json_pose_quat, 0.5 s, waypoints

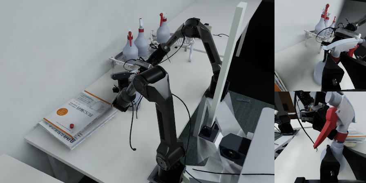R 340 2 121, 5 96 -28, 100 -5 0, 35. L 338 20 165, 39 -90 -21, -88 -43 21, 30. Camera -174 795 834, 41 -67 -62, -85 -52 0
{"right": {"position": [0.340, 0.002, 0.121], "rotation": [0.412, -0.579, -0.554, -0.434], "gripper": 0.035}, "left": {"position": [0.338, 0.020, 0.165], "rotation": [0.398, 0.693, -0.352, 0.487], "gripper": 0.030}}

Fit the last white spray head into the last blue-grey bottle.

{"right": {"position": [0.340, 0.001, 0.118], "rotation": [0.406, -0.587, -0.554, -0.428], "gripper": 0.000}, "left": {"position": [0.334, 0.012, 0.161], "rotation": [0.395, 0.692, -0.356, 0.488], "gripper": 0.024}}
